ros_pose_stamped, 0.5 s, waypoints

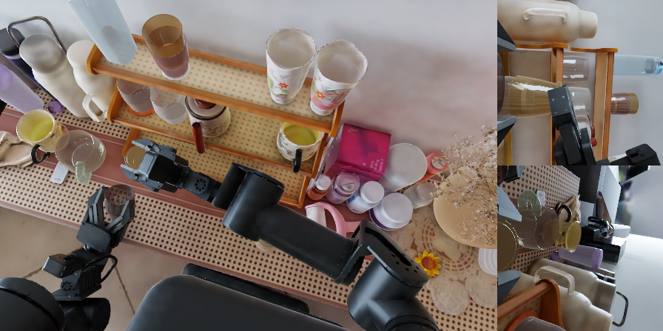R 316 331 153, 14 95 -27, 98 -9 19, 50. L 227 359 86, 94 -11 32, -11 -99 -1, 65. Camera 166 14 814, 30 10 -95, 32 -95 0
right_pose: {position: {x: 0.3158, y: 0.3310, z: 0.1529}, orientation: {x: -0.548, y: -0.577, z: -0.495, w: 0.349}}
right_gripper: {position: 0.0500}
left_pose: {position: {x: 0.2267, y: 0.3587, z: 0.0862}, orientation: {x: 0.584, y: -0.034, z: 0.810, w: 0.043}}
left_gripper: {position: 0.0646}

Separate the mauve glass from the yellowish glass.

right_pose: {position: {x: 0.3166, y: 0.3312, z: 0.1554}, orientation: {x: -0.545, y: -0.575, z: -0.498, w: 0.353}}
right_gripper: {position: 0.0402}
left_pose: {position: {x: 0.2273, y: 0.3590, z: 0.0862}, orientation: {x: 0.589, y: -0.035, z: 0.807, w: 0.041}}
left_gripper: {position: 0.0501}
